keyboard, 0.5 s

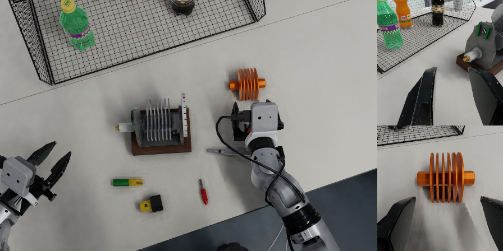R 135 880 336, -8 36 93, 100 1 8, 64. L -238 791 211, 54 20 82, 84 1 -55, 31. Camera 917, 0 95 31, 100 0 0

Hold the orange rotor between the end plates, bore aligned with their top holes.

R> a2 r7 w16 L> x1
